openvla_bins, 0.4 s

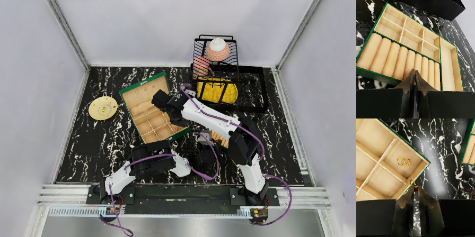R 17 19 941, 19 3 98, 94 28 -19, 7. L 196 107 990, 46 -69 56, 78 1 -63, 0. Camera 951, -1 -50 -86

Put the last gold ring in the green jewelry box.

123 132 162 128 129 128 0 128 128 129 128 128 128 0
